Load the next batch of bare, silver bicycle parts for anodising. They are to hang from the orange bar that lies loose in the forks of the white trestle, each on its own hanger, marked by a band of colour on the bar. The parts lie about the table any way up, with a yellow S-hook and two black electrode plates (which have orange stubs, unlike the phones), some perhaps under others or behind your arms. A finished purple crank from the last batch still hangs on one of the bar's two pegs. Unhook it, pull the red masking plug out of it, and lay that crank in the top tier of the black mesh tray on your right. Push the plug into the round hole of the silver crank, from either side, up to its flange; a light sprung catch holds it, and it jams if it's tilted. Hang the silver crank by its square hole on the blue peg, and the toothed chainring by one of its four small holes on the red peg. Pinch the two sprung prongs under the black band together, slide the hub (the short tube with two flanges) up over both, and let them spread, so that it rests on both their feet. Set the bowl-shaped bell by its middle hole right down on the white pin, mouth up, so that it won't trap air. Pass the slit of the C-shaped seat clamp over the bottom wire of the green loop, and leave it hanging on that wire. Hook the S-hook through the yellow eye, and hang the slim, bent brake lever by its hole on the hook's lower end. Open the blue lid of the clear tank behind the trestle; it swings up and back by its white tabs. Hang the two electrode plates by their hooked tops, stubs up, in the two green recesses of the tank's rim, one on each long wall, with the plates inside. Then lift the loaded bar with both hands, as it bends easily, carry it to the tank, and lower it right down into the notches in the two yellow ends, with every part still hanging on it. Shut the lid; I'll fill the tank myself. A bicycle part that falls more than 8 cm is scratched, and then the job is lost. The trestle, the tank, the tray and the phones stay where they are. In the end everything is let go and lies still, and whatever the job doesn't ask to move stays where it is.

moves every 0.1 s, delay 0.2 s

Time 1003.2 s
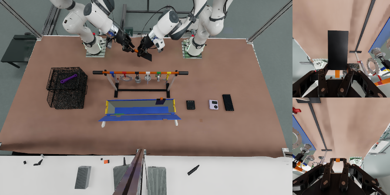C572 R475680402558581497505500600038e348590471 L483687401442581502497500400067e614589454

R515506496
R514505496
R514505496
R513505496
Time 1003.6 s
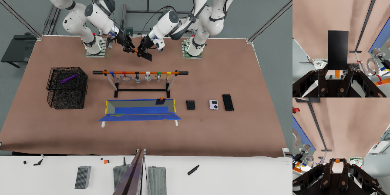C572 R476680402558581497505500600038e350589470 L483687401442581502497500400067e614589454

R511504496
R507502497
R503500498
hold
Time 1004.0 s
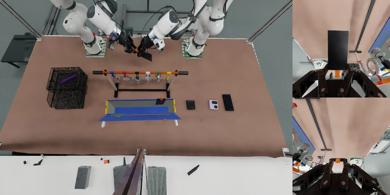C572 R479682401559581497505500600038e352589468 L483687401442581502497500400067e614589454

R498497501
R497498502
R497498502
R497498503
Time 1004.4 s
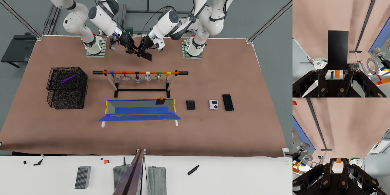C572 R480682400558581497505500600038e354589468 L483687401442581502497500400067e614589454

R497498503
R497498503
R497498503
R497498503
R498500503
R499503503
R499504503
R500504502
R500503502
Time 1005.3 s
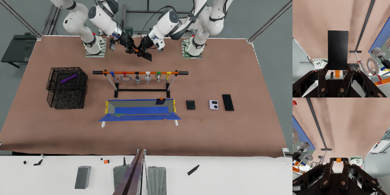C572 R480682400559581497505500600038e354589468 L483687401442581502497500400067e614589454

R500503502
R500503502
R500503502
R500502501
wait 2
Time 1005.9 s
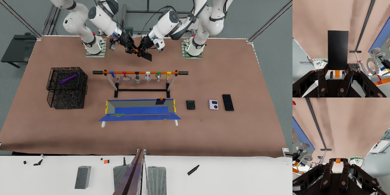C572 R480682401559581498504500600038e354589468 L483687401442581502497500400067e614589454

hold
R500500499500500500462
R500500500500500500462
R500500500500500500462
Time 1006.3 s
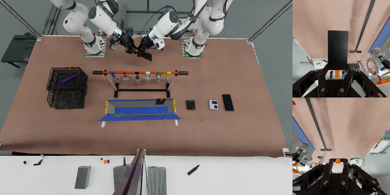C572 R480682401559581497505500600038e354589468 L483687401442581502497500400067e614589454

R500500500500500500478
R500500500500500501483
R500500500500500501483
R500500500500500501483
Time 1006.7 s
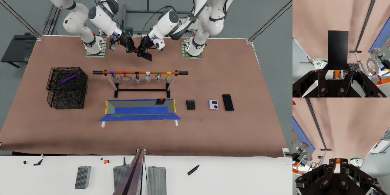C572 R480682401559581497505500600017e354589468 L483687401442581502497500400067e614589454

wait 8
L500500500500500500518
L500500500500500500518
L500500500500500500518
L500501500500500500513
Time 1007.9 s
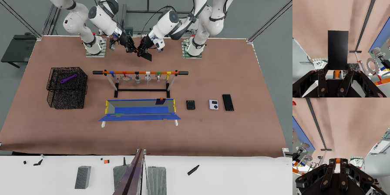C572 R480683401558581497504500600017e354589468 L483687401442581502497500400071e614589454

R500500497
R500500496 L500502501
R500499496 L500502501
R500500497 L500502501
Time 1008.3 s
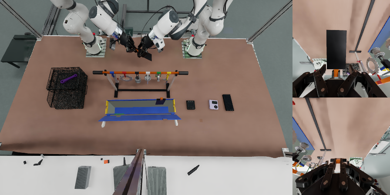C572 R480683401558581498504500600017e354589468 L483687401442581502497500400084e614589454

L500502501
L500502501
L500502501
L504496501
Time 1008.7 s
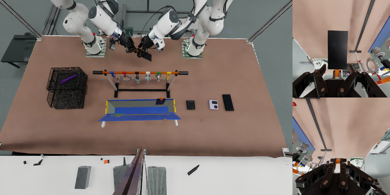C572 R480683401558581497505500600017e354589468 L483687401442581502497500400084e614589454

L508491500
L515481500
L522471500
L530459502
L536451503
L531462505
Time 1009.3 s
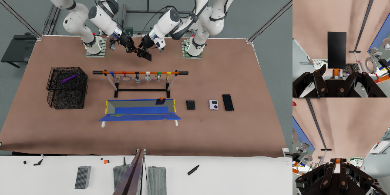C572 R480682401558581497505500600017e354589468 L485683399443582502497500400084e618589455

L524475507
L516489508
L510498507
L508500505
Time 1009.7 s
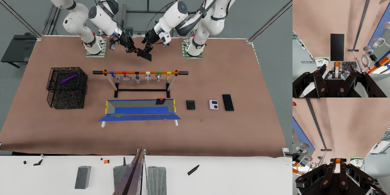C572 R480683401558582497505500600017e354589468 L491673399442581502496500400084e626588457

L506498504
L505496504
L504495503
L503496503
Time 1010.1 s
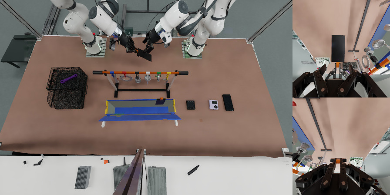C572 R480683401558582497505500600017e354589468 L492674400442582503496501400084e627588457

L502498502
hold
hold
L498501499
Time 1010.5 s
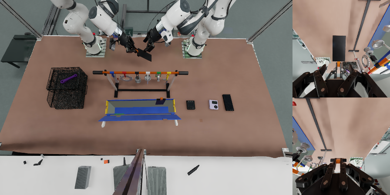C572 R480683401558582497505500600017e354589468 L493673401442581503496501400084e629588458

L498501498
L498501498
L498501498
L498501498
L498501498
L498501498
R483484495498494502490 L498501498
R466469489495489504490 L498501498
R450453481492485507490 L498501498
R440442477491483508490 L498501499
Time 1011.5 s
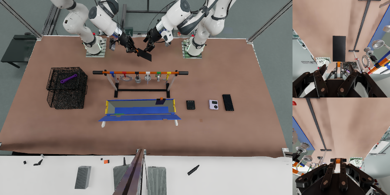C572 R479682400556583499501501600017e352589469 L494673401442581502496500400084e629588458

R437437476490482508490 L498501499
R440438475489482509490 L498501499
R446442470488481510490 L498501499
R451445464488480511490 L498501499
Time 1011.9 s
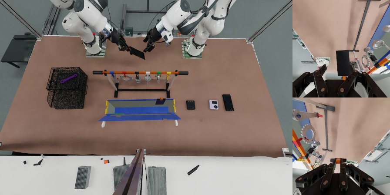C572 R463664392550586502482508598017e345590472 L493673401442581502497500400084e629588458

R458448457488480512490 L498501499
R462450451487480513490e524494487
R469455443487479514490e537492479
R475460437486479516490
